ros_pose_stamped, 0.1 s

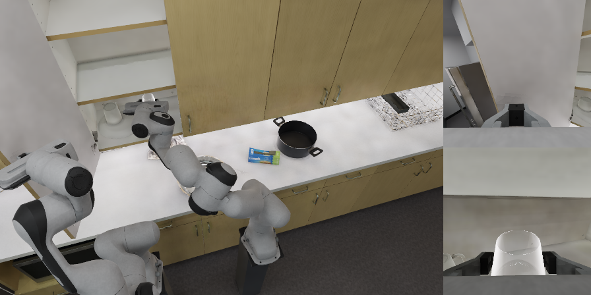R 587 98 535, 94 -20 -27, -21 -98 0, 65. L 76 469 845, 71 64 -29, 62 -77 -17, 0. Camera -616 84 1541, 62 -18 -76, -28 -96 0
right_pose: {position: {x: 0.5875, y: 0.0979, z: 0.5349}, orientation: {x: 0.793, y: -0.086, z: 0.600, w: 0.064}}
right_gripper: {position: 0.0651}
left_pose: {position: {x: 0.0756, y: 0.4693, z: 0.8455}, orientation: {x: -0.774, y: -0.221, z: -0.533, w: 0.261}}
left_gripper: {position: 0.0000}

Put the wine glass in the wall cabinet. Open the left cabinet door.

right_pose: {position: {x: 0.5871, y: 0.0985, z: 0.5360}, orientation: {x: 0.793, y: -0.083, z: 0.600, w: 0.062}}
right_gripper: {position: 0.0598}
left_pose: {position: {x: 0.0749, y: 0.4690, z: 0.8449}, orientation: {x: -0.774, y: -0.221, z: -0.533, w: 0.263}}
